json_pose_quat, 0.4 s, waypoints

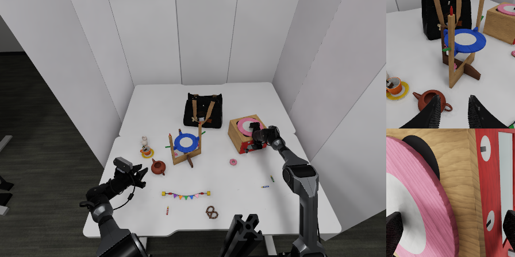R 597 -251 114, 63 7 -78, -77 -7 -63, 99. L 303 305 255, 77 -46 -44, -51 -86 -1, 26. Camera -129 78 961, 68 1 -73, 0 -100 -2
{"right": {"position": [0.597, -0.251, 0.114], "rotation": [0.250, -0.696, 0.635, -0.221], "gripper": 0.099}, "left": {"position": [0.303, 0.305, 0.255], "rotation": [0.139, 0.817, -0.228, 0.510], "gripper": 0.026}}

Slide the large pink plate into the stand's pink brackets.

{"right": {"position": [0.572, -0.253, 0.108], "rotation": [0.246, -0.698, 0.637, -0.216], "gripper": 0.100}, "left": {"rotation": [0.142, 0.816, -0.229, 0.511], "gripper": 0.027}}
